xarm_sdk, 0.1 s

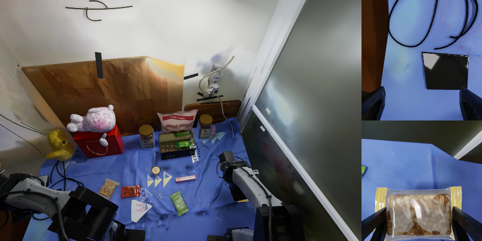R 213 -287 87, 6 -50 -86, -99 -15 1, 74. L 62 505 163, 5 25 -97, 48 -85 -20, 89. Camera -84 5 864, 67 1 -74, 6 -100 3
right.set_servo_cartesian([213.0, -286.8, 87.1, 179.3, -30.1, -81.2])
right.set_gripper_position(640)
left.set_servo_cartesian([61.8, 505.0, 163.1, -168.4, -9.4, 27.6])
left.set_gripper_position(768)

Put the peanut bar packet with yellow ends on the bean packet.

right.set_servo_cartesian([210.6, -274.7, 90.0, 178.2, -29.6, -78.9])
right.set_gripper_position(624)
left.set_servo_cartesian([61.6, 505.3, 163.2, -168.2, -9.4, 27.6])
left.set_gripper_position(780)
